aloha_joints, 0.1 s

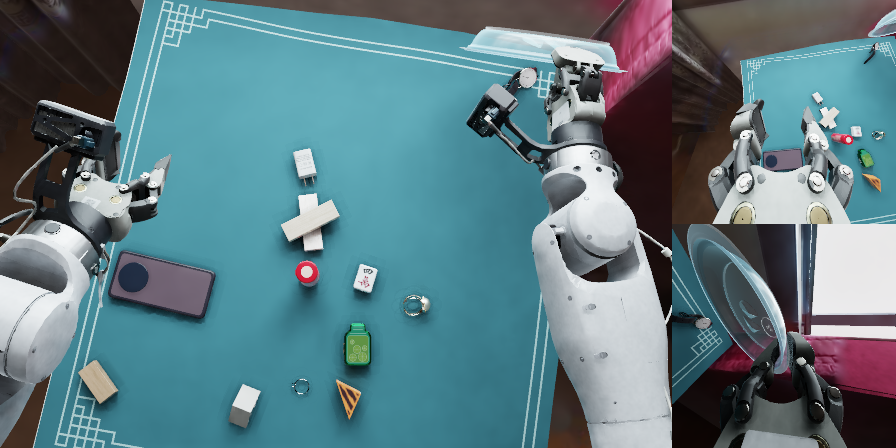R joints -50 -65 56 -66 -136 -3 13, 684 -245 247, 98 9 -20, 21 -10 97, 9. L joints 89 -62 -84 -127 65 13 -57, 452 244 291, 80 -12 -58, -14 -99 0, 48. Camera 305 -8 948, 16 3 -99, 17 -99 0
[1.558, -1.083, -1.461, -2.221, 1.138, 0.230, -0.999, 0.39, -0.878, -1.136, 0.984, -1.148, -2.373, -0.058, 0.218, 0.08]

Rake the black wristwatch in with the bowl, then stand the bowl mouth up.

[1.558, -1.083, -1.461, -2.221, 1.138, 0.230, -0.999, 0.40, -0.833, -1.163, 0.973, -1.078, -2.389, -0.034, 0.197, 0.00]
